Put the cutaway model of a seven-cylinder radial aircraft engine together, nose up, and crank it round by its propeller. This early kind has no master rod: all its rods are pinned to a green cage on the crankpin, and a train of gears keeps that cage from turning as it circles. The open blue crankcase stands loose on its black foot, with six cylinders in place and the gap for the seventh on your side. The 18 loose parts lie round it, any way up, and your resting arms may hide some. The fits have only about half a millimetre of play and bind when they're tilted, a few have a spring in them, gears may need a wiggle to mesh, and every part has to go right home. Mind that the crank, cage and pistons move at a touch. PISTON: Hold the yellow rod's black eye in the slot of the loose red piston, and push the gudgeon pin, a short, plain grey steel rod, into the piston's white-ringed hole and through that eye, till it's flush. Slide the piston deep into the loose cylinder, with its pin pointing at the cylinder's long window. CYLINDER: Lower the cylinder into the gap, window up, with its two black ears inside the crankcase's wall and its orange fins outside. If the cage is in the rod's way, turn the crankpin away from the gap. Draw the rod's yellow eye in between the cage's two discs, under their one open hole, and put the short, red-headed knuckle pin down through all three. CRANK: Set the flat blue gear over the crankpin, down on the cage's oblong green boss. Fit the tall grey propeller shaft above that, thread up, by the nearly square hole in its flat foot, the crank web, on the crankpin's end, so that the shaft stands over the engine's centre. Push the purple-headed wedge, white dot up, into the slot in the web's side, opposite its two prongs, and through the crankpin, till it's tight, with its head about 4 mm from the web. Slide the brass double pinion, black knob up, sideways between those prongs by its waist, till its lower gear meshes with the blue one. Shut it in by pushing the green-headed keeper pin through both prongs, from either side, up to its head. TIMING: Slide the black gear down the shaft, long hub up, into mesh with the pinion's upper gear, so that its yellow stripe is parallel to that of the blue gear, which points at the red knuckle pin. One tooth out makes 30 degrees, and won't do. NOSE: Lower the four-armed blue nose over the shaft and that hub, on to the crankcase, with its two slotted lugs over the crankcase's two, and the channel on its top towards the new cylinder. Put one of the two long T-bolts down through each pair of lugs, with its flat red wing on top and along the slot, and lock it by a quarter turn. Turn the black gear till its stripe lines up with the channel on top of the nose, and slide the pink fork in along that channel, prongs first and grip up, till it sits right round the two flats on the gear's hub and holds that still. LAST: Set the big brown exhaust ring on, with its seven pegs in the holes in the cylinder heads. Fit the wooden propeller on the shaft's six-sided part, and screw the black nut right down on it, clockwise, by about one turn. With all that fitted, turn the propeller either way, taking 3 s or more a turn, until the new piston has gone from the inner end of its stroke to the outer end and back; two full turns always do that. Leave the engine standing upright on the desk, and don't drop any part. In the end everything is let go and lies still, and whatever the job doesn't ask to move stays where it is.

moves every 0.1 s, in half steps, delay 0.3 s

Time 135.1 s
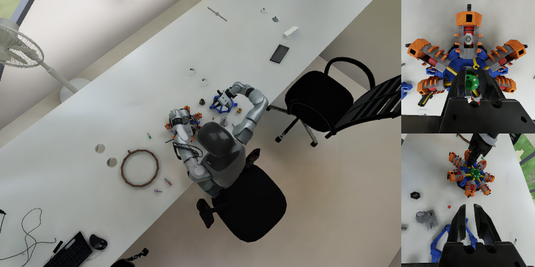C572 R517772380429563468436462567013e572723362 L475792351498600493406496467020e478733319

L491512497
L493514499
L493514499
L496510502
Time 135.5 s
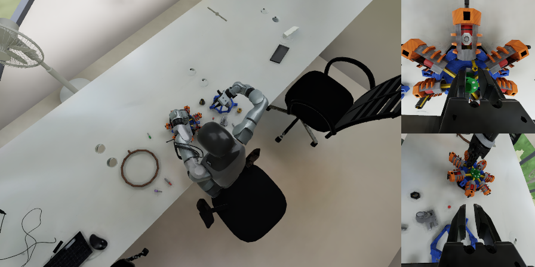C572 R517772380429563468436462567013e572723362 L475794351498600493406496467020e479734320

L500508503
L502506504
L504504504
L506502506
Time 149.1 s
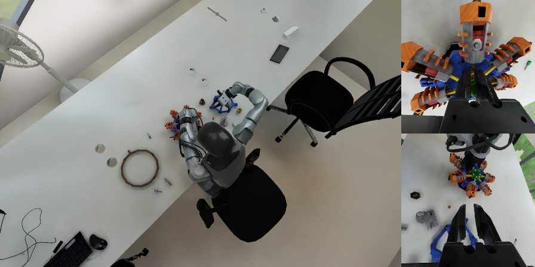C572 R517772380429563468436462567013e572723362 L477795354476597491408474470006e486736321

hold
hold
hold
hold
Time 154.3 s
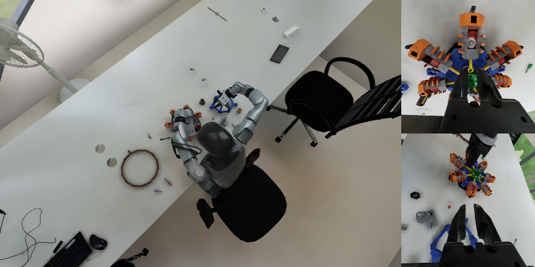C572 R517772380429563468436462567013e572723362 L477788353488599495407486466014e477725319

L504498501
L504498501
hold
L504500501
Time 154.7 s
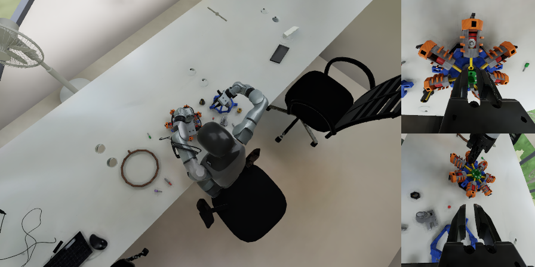C572 R517772380429563468436462567013e572723362 L477787352488599494407487466014e476723318

hold
hold
hold
hold
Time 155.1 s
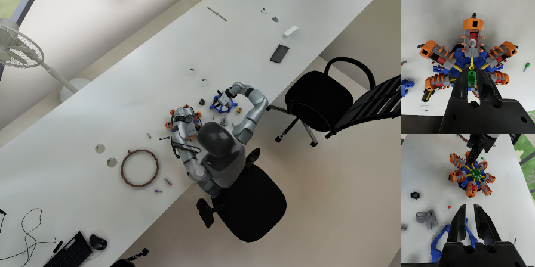C572 R517772380429563468436462567013e572723362 L478786353489599494407488466014e476723318

L498504496504500496500
L498506493510500490500
L496508490512502487500
L494508492515502487500
L498504496511502491500
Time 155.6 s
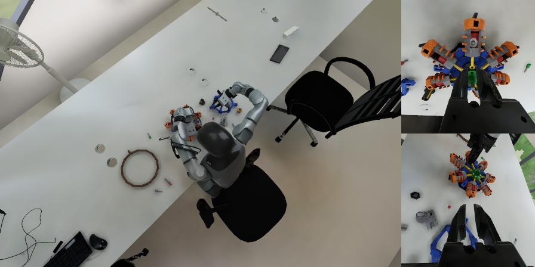C572 R517772380429563468436462567013e572723362 L478787352493600496407492465014e475722317

L499500499507502496500
hold
L497498503
L497498503
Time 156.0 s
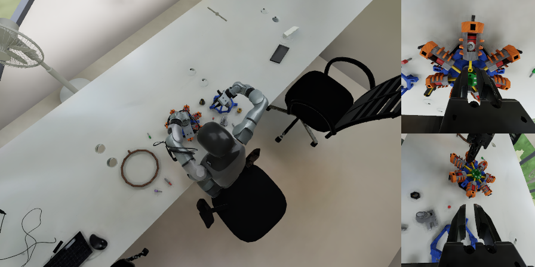C572 R517772380429563468436462567013e572723362 L478788351499600502407500464014e470719314

L497498503
hold
hold
hold
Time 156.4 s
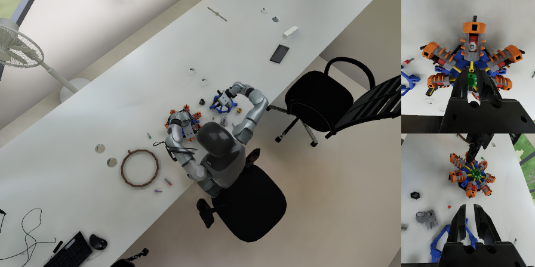C572 R517772380429563468436462567013e572723362 L477788351499600503406500465014e470719314

L497502503500500511500
L499506504500500520500
L500512506498502526500
L501516499498500517500
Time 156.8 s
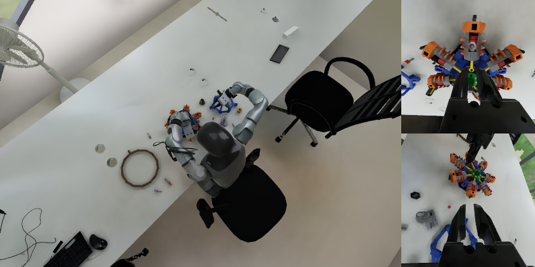C572 R517772380429563468436462567013e572723362 L477788351498600503406500465014e471719315

L500516500497498509500
L497516497
L498514496
L498514496
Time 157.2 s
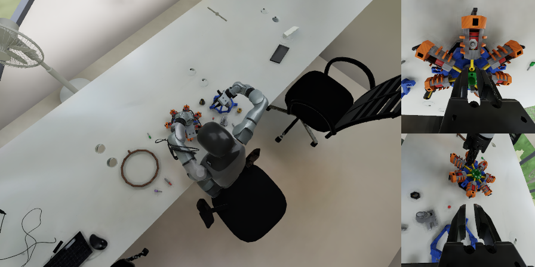C572 R517772380429563468436462567013e572723362 L477789353487599504407489466014e473719316

L498516496
L497520497
L497516497
L497516497
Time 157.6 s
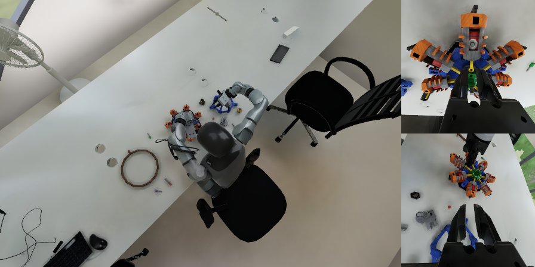C572 R517772380429563468436462567013e572723362 L477791352487599503407489465014e473720316

L498516496
L498518496
L497514497
L497510497
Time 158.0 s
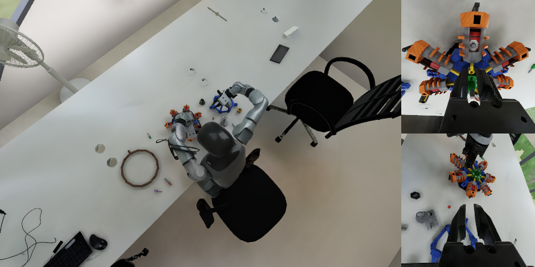C572 R517772380429563468436462567013e572723362 L477793352487599503407489465014e473722317

L498508496
L501508496
L501508496
L500508494
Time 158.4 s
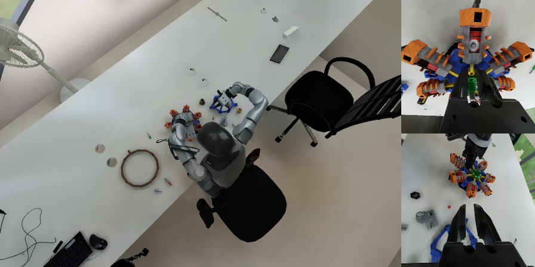C572 R517772380429563468436462567013e572723362 L476794353487599503407489465014e473723317

L498504496
hold
hold
L501502499500500500493
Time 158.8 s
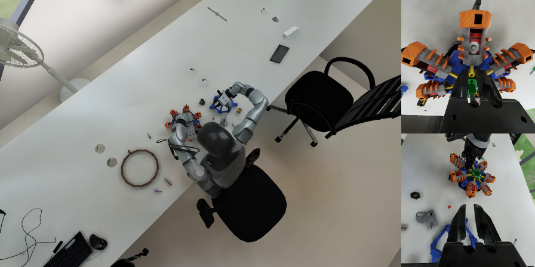C572 R517772380429563468436462567013e572723362 L477795352486599503407488465014e473723317

L501502499500500500493
hold
hold
hold
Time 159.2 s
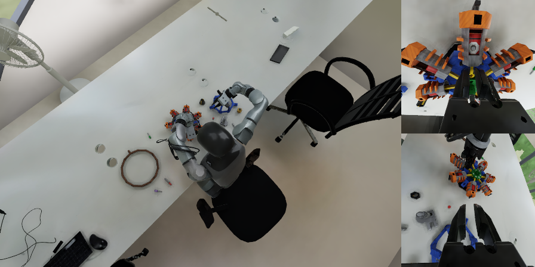C572 R517772380429563468436462567013e572723362 L477795352486599503407488465006e473723317

hold
L500498500500500500495
L500498500500500500495
hold
hold
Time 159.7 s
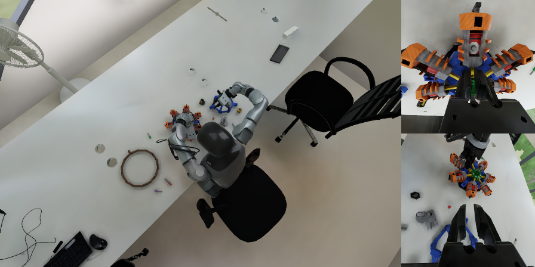C572 R517772380429563468436462567013e572723362 L477795352486599502407488465005e473723317

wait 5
L500500503503500497496
L500502500507498493496
L500502500508496488496
L504502498508496488496
L503502500507496490496
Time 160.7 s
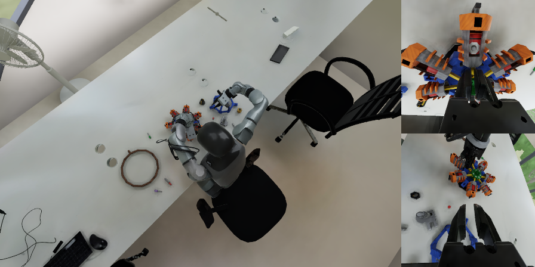C572 R517772380429563468436462567013e572723362 L477795352488599504407490465005e472723316

L503504500507494493496
L503504500504496496496
L504504501
L503504500
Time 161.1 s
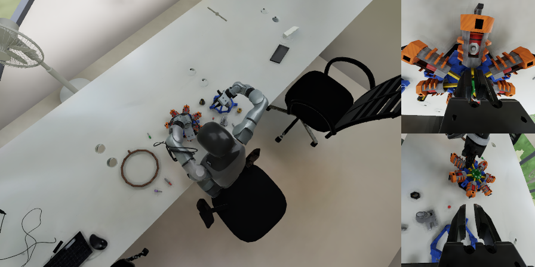C572 R517772380429563468436462567013e572723362 L476795352494600508408497461005e470722314

L503504500
L503504500
L503502500
hold
